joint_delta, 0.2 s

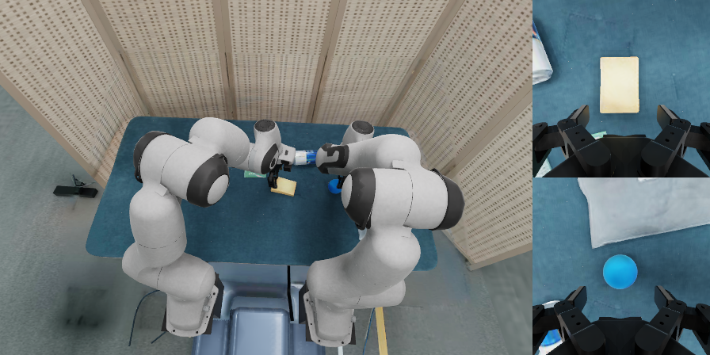R joints -1 4 -3 -145 0 149 41, 461 -290 111, 1 -1 -100, -100 1 -1, 85. L joints -16 17 -14 -133 -13 152 37, 455 -37 86, -3 -18 -98, -98 18 0, 85. Camera -158 -3 1159, 49 1 -87, 6 -100 2

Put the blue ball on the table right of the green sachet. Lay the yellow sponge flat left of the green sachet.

R495511498505508503481500 L491530499522499510488500
